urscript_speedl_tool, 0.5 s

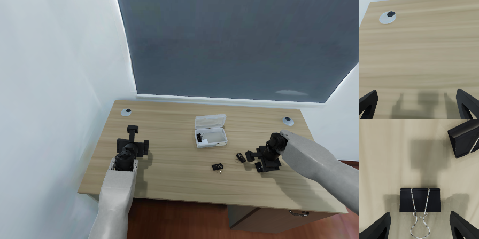R 402 800 375, 1 100 0, -3 0 100, 65. L -209 716 450, -6 60 80, 99 13 -2, 89. Base. Camera 841, 0 77 63, 100 0 0

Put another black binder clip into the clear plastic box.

speedl(in_tool([0.000, 0.003, 0.031, -0.01, 0.00, 0.00]), a=5) # right
rq_move(67) # right
speedl(in_tool([0.000, 0.000, 0.000, 0.00, 0.00, 0.00]), a=5) # left
rq_move(2) # left
set_base([0.000, 0.000, 0.000])
